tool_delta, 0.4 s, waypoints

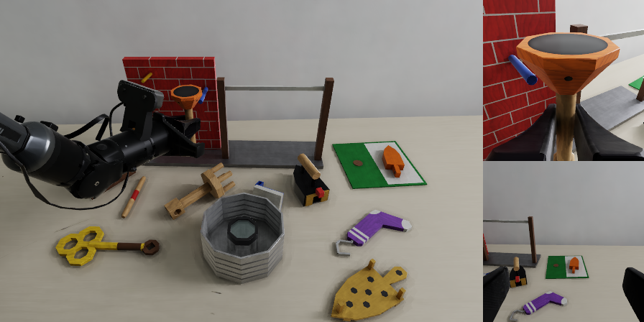R 279 217 185, -1 7 100, 100 0 1, 100. L -100 317 512, 54 19 82, 84 0 -55, 14. Camera 452, -1 62 78, 100 2 0

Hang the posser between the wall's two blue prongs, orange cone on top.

L512490517500501500486
